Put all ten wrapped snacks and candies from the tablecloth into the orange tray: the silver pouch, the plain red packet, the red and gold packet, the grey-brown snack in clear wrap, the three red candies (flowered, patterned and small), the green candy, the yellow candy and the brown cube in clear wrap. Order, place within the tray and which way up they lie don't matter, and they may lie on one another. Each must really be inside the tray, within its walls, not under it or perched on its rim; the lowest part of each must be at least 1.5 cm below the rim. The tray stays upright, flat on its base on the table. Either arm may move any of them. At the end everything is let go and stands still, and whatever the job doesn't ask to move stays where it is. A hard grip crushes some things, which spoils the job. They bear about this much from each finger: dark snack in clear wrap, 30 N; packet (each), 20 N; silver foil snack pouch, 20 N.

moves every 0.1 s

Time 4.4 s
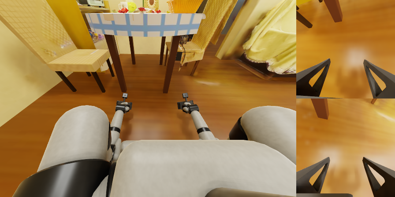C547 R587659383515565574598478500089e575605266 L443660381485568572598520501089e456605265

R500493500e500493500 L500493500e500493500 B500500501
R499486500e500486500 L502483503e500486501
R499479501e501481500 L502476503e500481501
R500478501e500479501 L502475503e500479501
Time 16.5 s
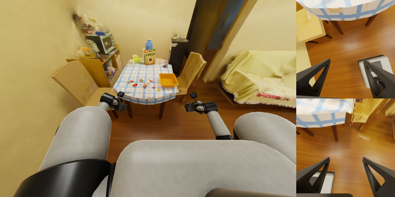C546 R593641363500578563598489513089e590600252 L442638358506591540593510465089e429587261

R512475452489492505500 L485452455479516504500
R509478457490493504500 L485455459481514504500
R507481462491494504500 L485460461482512505500
R504486472493495503500 L489470470486509504500
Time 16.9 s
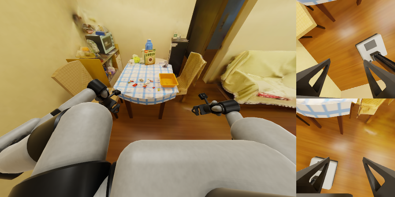C546 R598631347490585552597497523089e600594243 L437621342507599513585501447089e413564262

R504490480495496502500 L492477479491506504500
R499497489497498502500 L496489489495503502500
R501500496 L500497496e497484502
Re503497499 Le498491501
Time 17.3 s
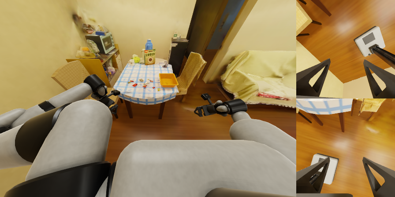C546 R598629343487586549597500525089e602592241 L436618336506600505582498443089e410553263

L497497503
L499497503
L500499502
hold
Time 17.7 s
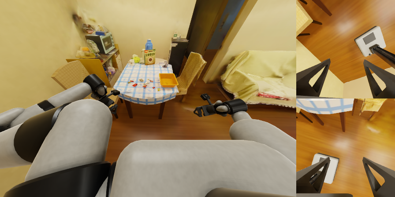C546 R598629343487587548597501525089e603592241 L436617337505600505582499443089e410553263

L500498502
hold
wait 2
B505499500
B510498500
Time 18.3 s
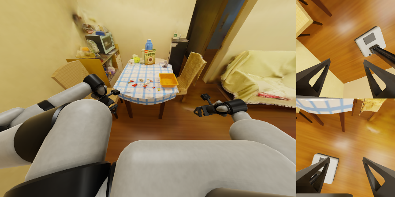C546 R598629343487586549597500525089e603592241 L436617337506600506582499443089e410553263

B515497500
B518496500
B518495500
B518495500
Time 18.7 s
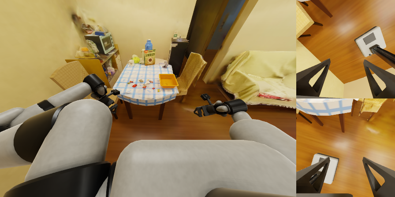C546 R600634344487587548597500526089e606597242 L438622336505600506583499444089e413557262

B518495500
B518495500
B518495500
B518495500
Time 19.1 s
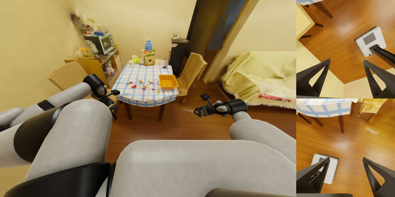C546 R599630343487587548597500526089e604593241 L436618336505600506582499443089e411553262

B518495500
B519495500
B519495500
B519495500
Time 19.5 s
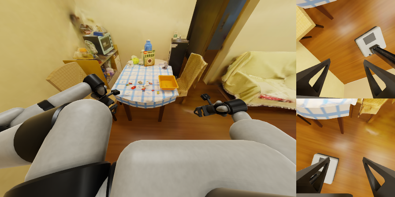C546 R599631342487587548597500525089e603593240 L436618336506600506582499443089e410554262

B518495500
B518495500
B518495500
B518495500
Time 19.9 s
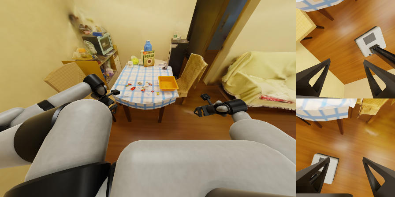C546 R598631344487587548597500525089e603593243 L436619338506600506582499443089e410554264

B518495500
B518496500
B518496500
B518496500
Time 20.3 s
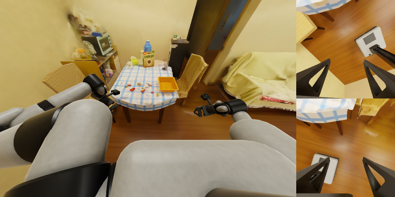C546 R598630344487587548596500526089e604592242 L435618336505600506583499444089e410553262

B519495500
B519495500
B519495500
B518495500
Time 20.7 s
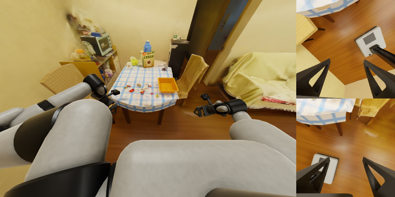C546 R598631343487587548597500525089e603593241 L436618337506600506582499443089e410554263

B518495500
B518495500
B518495500
B518495500
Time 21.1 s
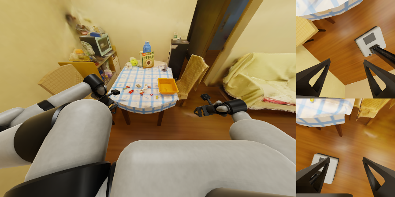C546 R598630344487587548597500526089e604592242 L436618337505600506583499444089e411553263

B518495500
B518495500
B518495500
B519495500
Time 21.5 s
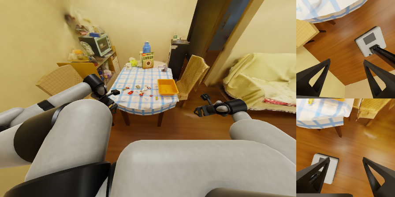C547 R595637344487587548597500526089e601599242 L433624336505600506583499444089e407560262

B519495500
B519495500
B518495500
B518495500
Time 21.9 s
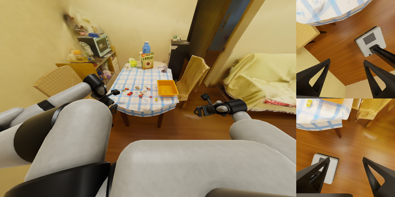C546 R599632342487587549597500525089e604594240 L437620336506600506582499443089e411555262

B518495500
B518495500
B518495500
B518496500
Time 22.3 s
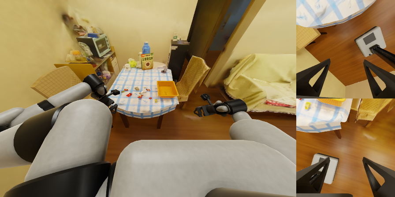C546 R598630342487587548597500526089e604592240 L436618334505600506583499444089e410553260

B518496500
B518496500
B519495500
B519495500
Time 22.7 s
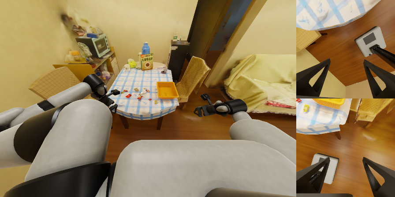C546 R599631343487587548597500525089e604593241 L437618336506600506582499443089e411554263

B519495500
B518495500
B518495500
B518495500
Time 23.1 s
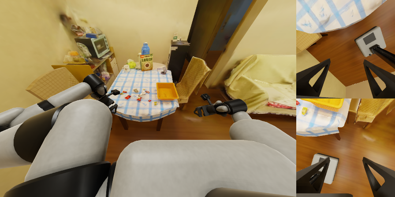C546 R598632338487587549597500525089e602594236 L436620332506600506582499443089e410555258

B518495500
B518495500
B518495500
B518495500
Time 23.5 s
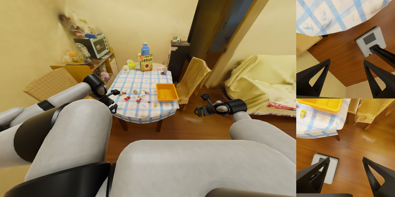C546 R604630347487587548597500526089e609592245 L442618340505600506583499444089e416553266

B518495500
B519495500
B519495500
B519495500
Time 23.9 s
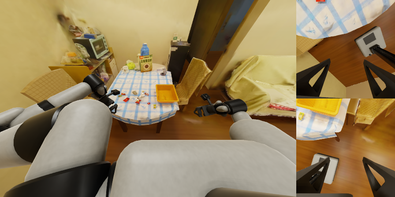C546 R599631344487587548597500525089e604594242 L437619338505600506582499443089e411554264

B518495500
B518495500
B518495500
B518495500
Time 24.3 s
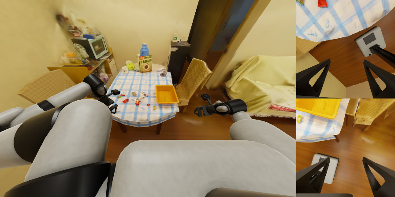C546 R596631346487587548597500525089e601594244 L433619340505600506582499443089e408554266

B518495500
B518495500
B518496500
B518496500
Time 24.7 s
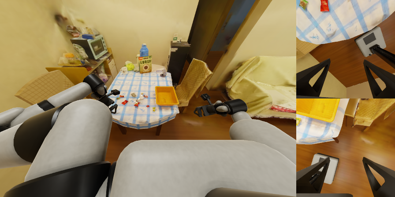C545 R595626345488587549597500524089e599588243 L433614341506600506582499442089e406549267

B519496500
B519495500
B519495500
B518495500
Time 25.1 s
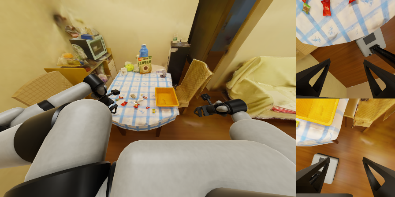C546 R596629342488587549597500525089e601591240 L434617336506600506582499443089e408552262

B518495500
B518495500
B518495500
B518495500
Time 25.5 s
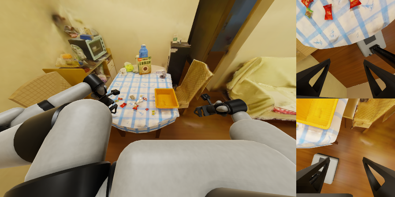C546 R599632342487587548597500526089e604595240 L436620335505600506582499443089e411556261

B518495500
B518495500
B518495500
B519495500
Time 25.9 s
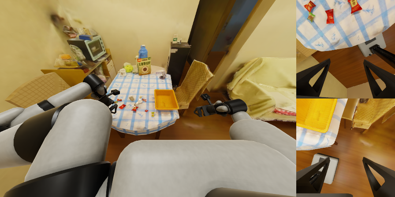C546 R597631343487587548597500525089e602593241 L435618336505600506582499443089e409554263

B519495500
B519495500
B518495500
B518495500
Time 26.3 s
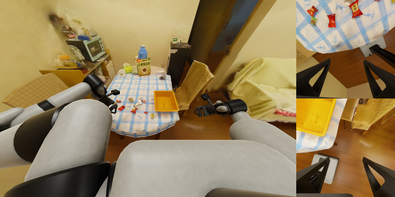C546 R601628341487587549597500525089e606590239 L439616336506600506582499443089e413551262

B518495500
B518495500
B518495500
B518495500
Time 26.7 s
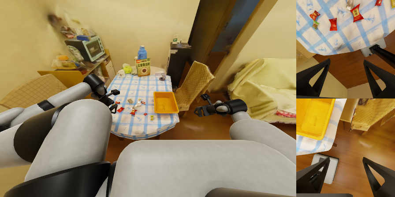C546 R596631343487587548597500526089e601593241 L434618336505600506582499443089e408554262

B518496500
B518496500
B518495500
B519495500
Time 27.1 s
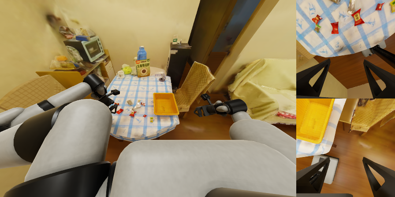C546 R597631342487587549597500525089e601593240 L434619336506600506582499443089e408554262

B519495500
B519495500
B518495500
B518495500
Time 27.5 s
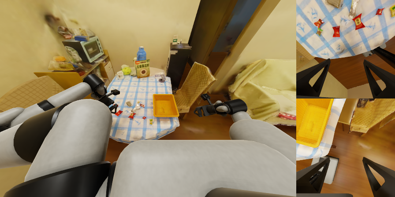C547 R596634340487587548597500525089e601596238 L434621334505600506582499443089e408557260

B518495500
B518495500
B518495500
B518495500
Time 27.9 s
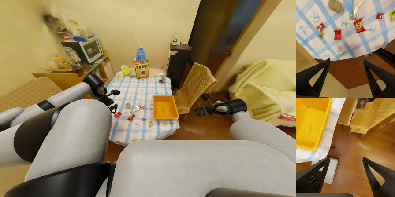C547 R599632345487587548597500525089e604594243 L437619338505600506582499443089e411555264

B518495500
B518495500
B519495500
B519496500
